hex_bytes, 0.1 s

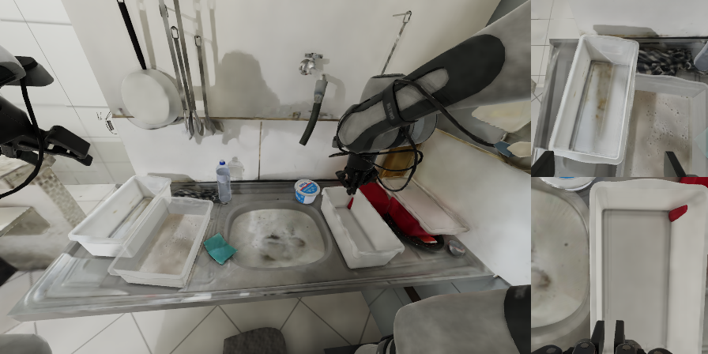R 315 399 478, 12 99 5, 99 -12 9, 13. L -407 228 328, -6 87 49, 100 1 10, 89. Camera 627, 3 60 80, 100 -5 0

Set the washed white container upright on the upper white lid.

7F87BE88680A7E57F4718800800800800800800000
